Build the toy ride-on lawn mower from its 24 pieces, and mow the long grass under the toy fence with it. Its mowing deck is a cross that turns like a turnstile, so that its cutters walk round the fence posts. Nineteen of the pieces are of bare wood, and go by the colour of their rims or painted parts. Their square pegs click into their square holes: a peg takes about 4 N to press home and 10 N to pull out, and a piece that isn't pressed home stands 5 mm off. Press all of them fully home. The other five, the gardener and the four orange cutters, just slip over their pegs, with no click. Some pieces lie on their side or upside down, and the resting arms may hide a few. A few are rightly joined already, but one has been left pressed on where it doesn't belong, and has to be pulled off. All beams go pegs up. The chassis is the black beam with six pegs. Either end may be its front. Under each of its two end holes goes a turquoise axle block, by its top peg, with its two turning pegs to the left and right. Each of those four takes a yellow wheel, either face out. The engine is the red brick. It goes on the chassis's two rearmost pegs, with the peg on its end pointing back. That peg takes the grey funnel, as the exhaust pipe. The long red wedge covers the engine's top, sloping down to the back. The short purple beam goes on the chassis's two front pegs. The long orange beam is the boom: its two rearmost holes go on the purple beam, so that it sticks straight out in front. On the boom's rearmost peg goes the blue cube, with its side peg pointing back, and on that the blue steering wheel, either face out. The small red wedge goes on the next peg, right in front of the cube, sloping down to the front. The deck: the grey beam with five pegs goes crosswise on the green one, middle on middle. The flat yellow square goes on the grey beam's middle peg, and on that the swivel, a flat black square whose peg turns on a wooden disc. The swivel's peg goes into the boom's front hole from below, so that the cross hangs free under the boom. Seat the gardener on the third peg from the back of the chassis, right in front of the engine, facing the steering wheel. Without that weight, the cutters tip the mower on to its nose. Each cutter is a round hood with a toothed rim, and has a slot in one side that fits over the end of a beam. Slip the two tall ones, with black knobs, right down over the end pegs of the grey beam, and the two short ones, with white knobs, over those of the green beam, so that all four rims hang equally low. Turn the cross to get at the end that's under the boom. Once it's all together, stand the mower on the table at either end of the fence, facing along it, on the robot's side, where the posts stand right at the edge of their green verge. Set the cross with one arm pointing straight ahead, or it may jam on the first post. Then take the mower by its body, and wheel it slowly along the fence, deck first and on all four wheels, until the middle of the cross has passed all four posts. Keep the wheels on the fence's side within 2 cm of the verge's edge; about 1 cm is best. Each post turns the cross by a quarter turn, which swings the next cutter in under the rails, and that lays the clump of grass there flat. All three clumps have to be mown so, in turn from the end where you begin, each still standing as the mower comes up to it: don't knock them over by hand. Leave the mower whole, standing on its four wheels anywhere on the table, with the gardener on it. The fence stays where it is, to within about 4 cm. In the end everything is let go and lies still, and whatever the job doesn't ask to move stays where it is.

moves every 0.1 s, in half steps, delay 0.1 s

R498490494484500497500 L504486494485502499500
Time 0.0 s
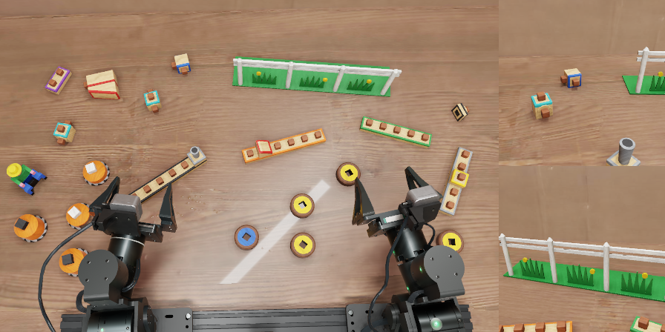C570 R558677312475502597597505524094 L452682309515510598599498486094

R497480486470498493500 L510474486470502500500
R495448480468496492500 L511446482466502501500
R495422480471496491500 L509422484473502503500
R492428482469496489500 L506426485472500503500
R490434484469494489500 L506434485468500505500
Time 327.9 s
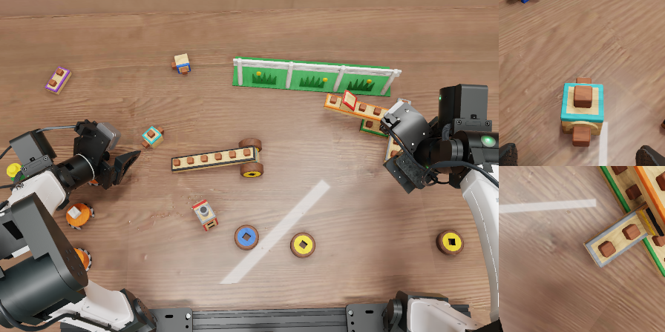C570 R573685323494593536574480564078 L436707337558550564575499434058

L520506521501504502500
L540512543501510502500
L533512535496508501500
L520530527494500502500
L508538525498494505500
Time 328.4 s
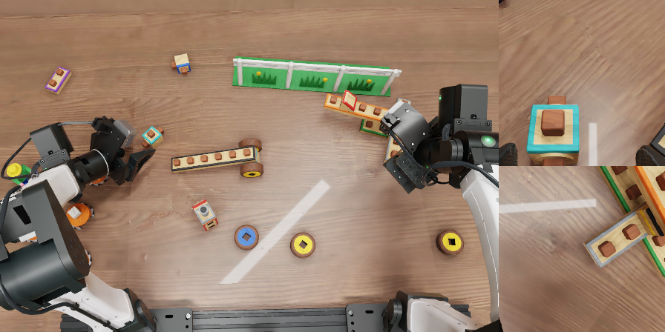C570 R573685323494593536574480564078 L444711341563549560570498429058

L508538516495492504500
L508548506490490501500
L503548509492490503500
L498540507492490503500
L498532513492492503500
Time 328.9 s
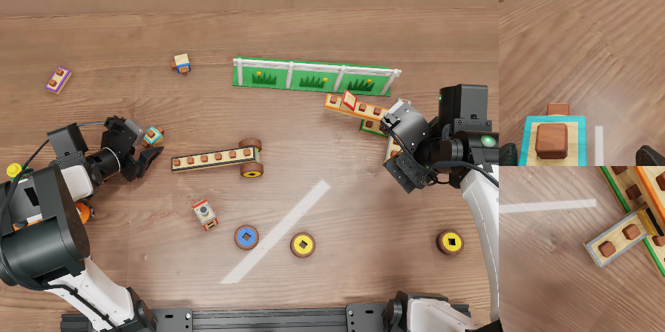C570 R573685323494593536574480564078 L447719344561549561572498430058

L498518524498492505500
L498514530500494506500
L494508532502494506500
L490504533502494506500
L489500535504494507500
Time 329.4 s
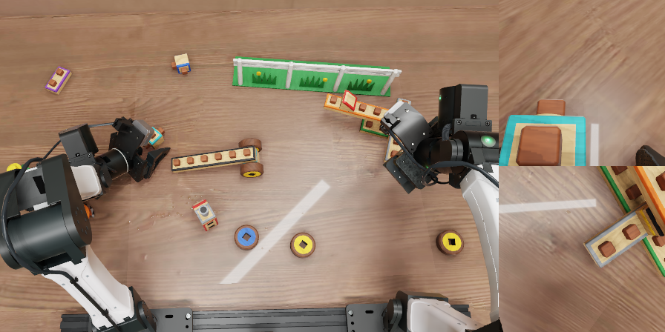C570 R573685323494593536574480564078 L449723345561550561572496431058

L487498536504494507500
L486498528504494507500
L485496524503494508500
L480496517503492508500
L477496512503492508500
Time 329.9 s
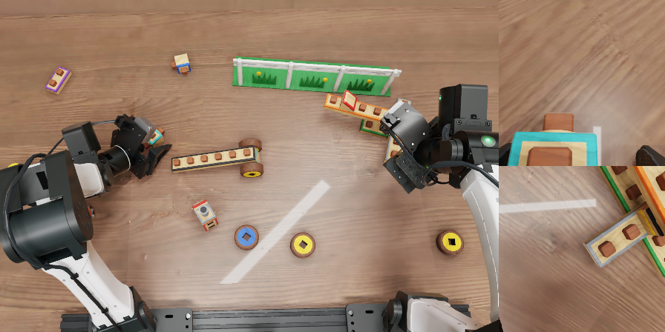C570 R573685323494593536574480564078 L449723347561549562572498431058

L477496512503492508493
L479496512502492506493
L480496511502494506500
L480496511502494506500
L482496510502494506500
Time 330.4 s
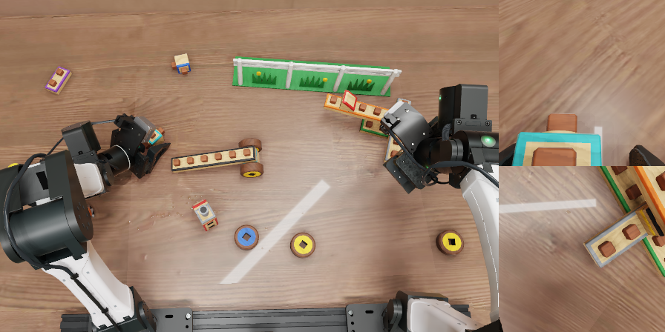C570 R573685323494593536574480564078 L449723348560549563573498432051

L482496510502494506500
L486496509502496506495
L486496509502496506495
L488496508502496506500
L488496508501496504500
L488496508
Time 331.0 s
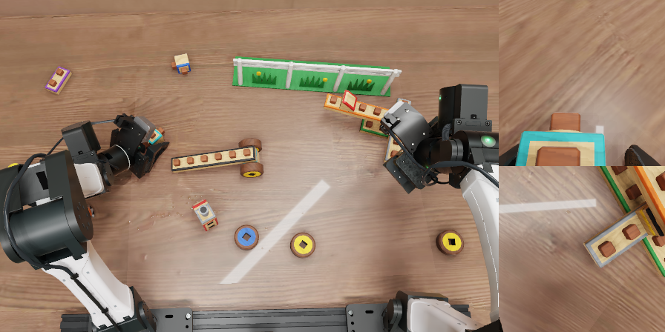C570 R573685323494593536574480564078 L449723348560550563573498432047

L490494508
L493496504501498504494
L496496501501500502494
hold
hold
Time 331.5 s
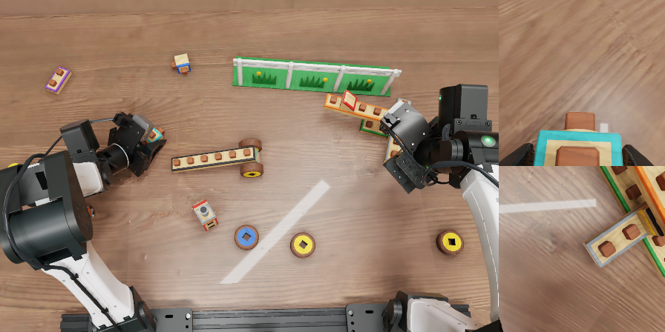C570 R573685323494593536574480564078 L447723349558551564574499433042

hold
hold
L503496501502502499460
L503496501502500499460
L503496501502500499470
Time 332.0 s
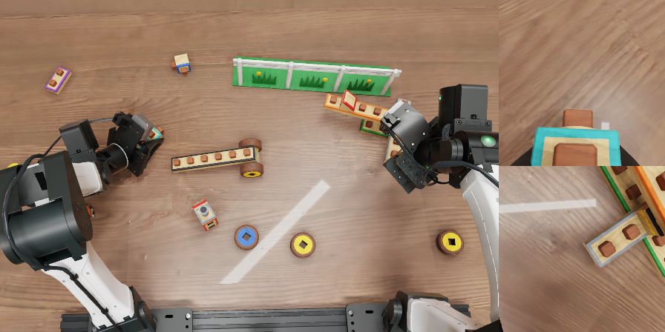C570 R573685323494593536574480564078 L447723349557551564575500433031

L502498499502500499470
L502498499502500499470
L504498499
L505498496
L505500496
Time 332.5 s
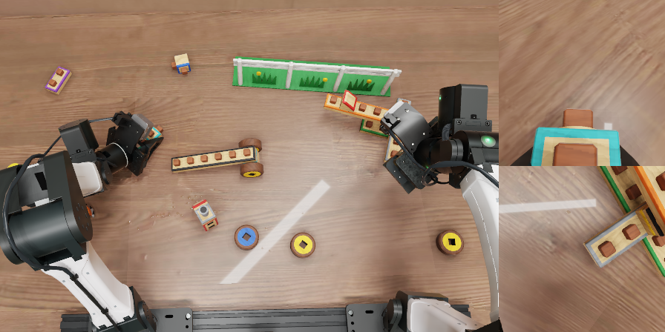C570 R573685323494593536574480564078 L446722349557551565575501434031

L505500496
L504502494
L506502494
L504502494
L505502496
L503500497
L503500497
L504500499
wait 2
L501480504502502499490
L499462511504502501490
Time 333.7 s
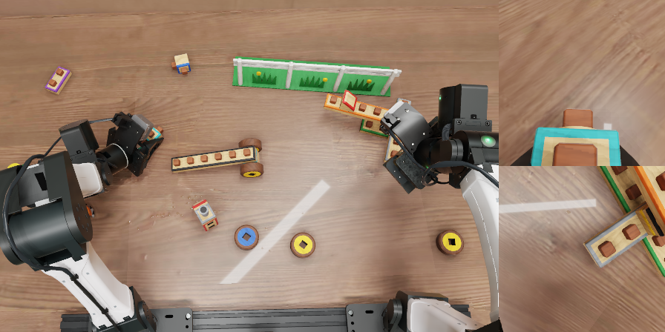C570 R573685323494593536574480564078 L447722349557551565575500434031

L500442513502500499490
L501430516501498497490
L501428515490490491490
L498432511480484484490
L496426512471478478490
